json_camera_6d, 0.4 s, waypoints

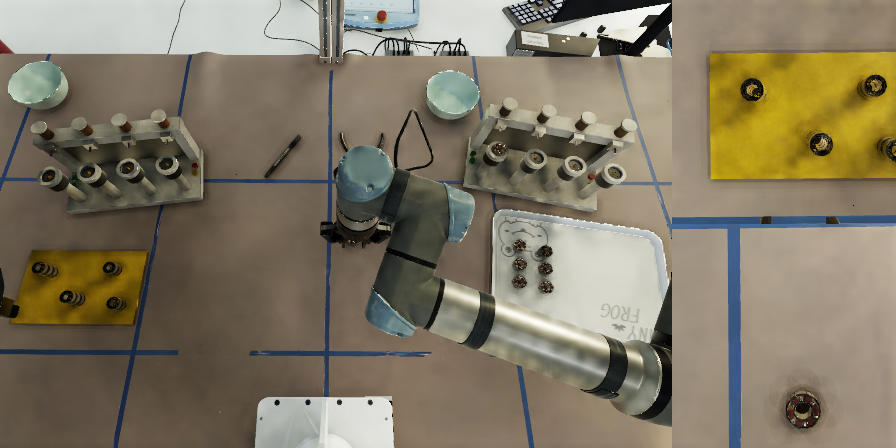R 38 40 785, 0 36 93, 100 1 0, 39. L -583 150 634, -1 35 94, 100 2 0, 39. Camera 802, 0 -35 -93
{"right": {"position": [0.038, 0.040, 0.785], "rotation": [0.015, -0.932, 0.361, 1.000, 0.015, -0.004], "gripper": 0.039}, "left": {"position": [-0.583, 0.150, 0.634], "rotation": [0.014, -0.935, 0.354, 1.000, 0.016, 0.001], "gripper": 0.039}}

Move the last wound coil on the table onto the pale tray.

{"right": {"position": [0.039, 0.028, 0.821], "rotation": [0.016, -0.933, 0.360, 1.000, 0.016, -0.003], "gripper": 0.039}, "left": {"position": [-0.612, 0.117, 0.700], "rotation": [0.013, -0.935, 0.354, 1.000, 0.015, 0.002], "gripper": 0.039}}
